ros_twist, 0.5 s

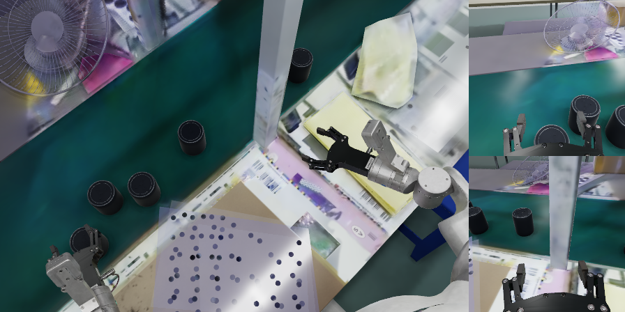R 360 -324 169, 93 25 -26, 26 -97 0, 71. L 564 205 171, 95 -17 -27, -17 -99 3, 71. Camera 208 80 1021, 28 -27 -92, -69 -72 0

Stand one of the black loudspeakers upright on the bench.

right_twist: {linear: {x: 0.070, y: -0.110, z: -0.036}, angular: {x: -0.01, y: 0.18, z: -0.19}}
right_gripper: {position: 0.071}
left_twist: {linear: {x: -0.022, y: 0.002, z: -0.034}, angular: {x: 0.04, y: 0.18, z: 0.00}}
left_gripper: {position: 0.071}
